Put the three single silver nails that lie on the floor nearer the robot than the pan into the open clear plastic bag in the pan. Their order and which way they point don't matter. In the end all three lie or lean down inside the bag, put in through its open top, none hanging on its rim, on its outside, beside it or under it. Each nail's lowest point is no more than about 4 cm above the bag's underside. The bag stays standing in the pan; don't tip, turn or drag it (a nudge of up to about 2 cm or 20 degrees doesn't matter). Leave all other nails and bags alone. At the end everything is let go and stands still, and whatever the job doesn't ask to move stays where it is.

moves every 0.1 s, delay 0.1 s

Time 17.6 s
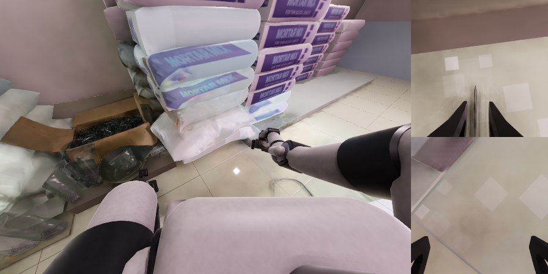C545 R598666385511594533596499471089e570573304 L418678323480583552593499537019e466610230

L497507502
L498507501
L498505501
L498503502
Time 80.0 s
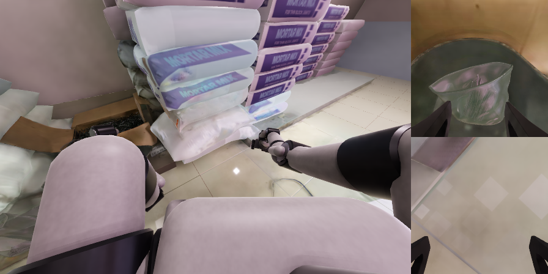C545 R595670381511594533595499470089e565577301 L370628352464580547580500561048e451596282

done
